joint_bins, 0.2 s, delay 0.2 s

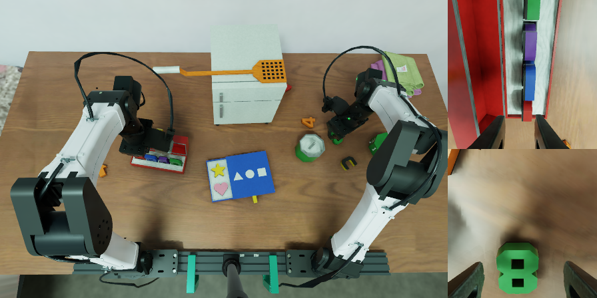R joints -14 128 96 -56 0 -48, 413 -362 35, 2 0 -100, 54 -84 2, 55. L joints 0 102 76 -64 0 100, 319 255 112, 0 0 -100, -99 16 0, 22. Camera 67 33 794, 34 -1 -94, 0 -100 1

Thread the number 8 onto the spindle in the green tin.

128 128 127 129 129 128 158 128 128 128 128 128 128 61
